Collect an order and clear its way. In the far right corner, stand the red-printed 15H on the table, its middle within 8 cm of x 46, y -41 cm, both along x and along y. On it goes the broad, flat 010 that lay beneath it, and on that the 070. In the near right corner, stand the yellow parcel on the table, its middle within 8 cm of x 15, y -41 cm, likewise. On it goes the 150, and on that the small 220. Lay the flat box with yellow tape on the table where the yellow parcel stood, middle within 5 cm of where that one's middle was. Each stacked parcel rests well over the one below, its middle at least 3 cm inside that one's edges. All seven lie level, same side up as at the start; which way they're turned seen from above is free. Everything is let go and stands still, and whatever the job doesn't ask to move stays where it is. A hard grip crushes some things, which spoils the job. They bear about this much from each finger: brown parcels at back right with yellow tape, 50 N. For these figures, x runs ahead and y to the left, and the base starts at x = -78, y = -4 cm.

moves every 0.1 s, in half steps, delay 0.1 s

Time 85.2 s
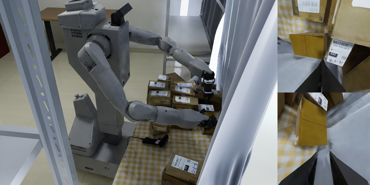C534 R630773554554561557574433501032e494714514 L629767605500596473497527596000e551690693 E500551

R506534507 L501534496
R502544506 L495546489e503508480
R499556504 L490560488e502512479
R497560505 L494562493
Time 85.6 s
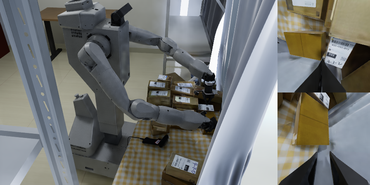C534 R631778554554561558574433502032e497714518 L630773607500596474496526596000e551691691 E500551

R497558505 L499552490
R498552507 L495552489
R498542507 L493542490
R500528506 L490536493
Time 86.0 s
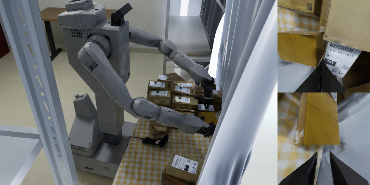C534 R631789554553562558575433502032e500715524 L631782606500596474496526596000e551693687 E500551

R503512518 L493528483
R502504530 L495524476e507500473
R496496553506492498500 L487508446490502503500e507500473
R493488571512488497500 L478494423481502506500
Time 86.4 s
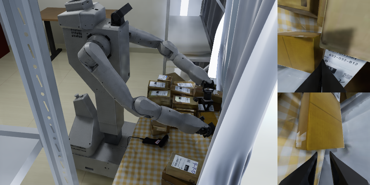C534 R631790557553561559574433503032e501715526 L631786605500596473496527596000e551695684 E500551

R492484573515486496500 L477490419477502507500
R492480579517482495500 L478488417474500505500
R492468575515484496500 L476474417476502505500
R495452568513488494500 L474460416476504505500
